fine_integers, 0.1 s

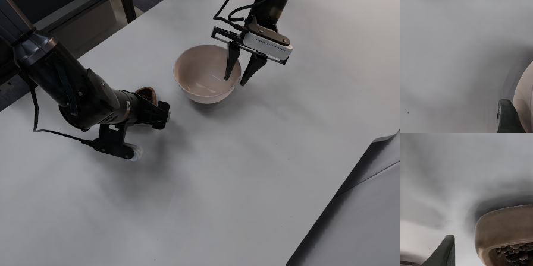R 297 -177 29, -25 44 -86, -90 -44 3, 99. L 416 9 66, 7 -59 -80, -83 -47 28, 31. Camera 611 -330 545, -30 34 -89, 75 66 0
29722,-17683,2907,-23818,14894,6717,9920,41589,916,6579,22746,-11958,4823,3070

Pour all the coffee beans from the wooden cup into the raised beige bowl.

29718,-17893,2293,-23830,14853,6587,8896,42070,926,6177,22877,-12025,5104,1827
